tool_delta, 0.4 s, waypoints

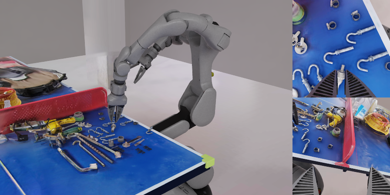R -110 599 2028, -69 66 -29, -62 -34 70, 119. L -178 741 1674, -17 97 20, 94 9 34, 17. Camera 795, 0 34 94, 100 0 0

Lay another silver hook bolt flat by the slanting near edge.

R500500500500500500499 L453451495506513448499
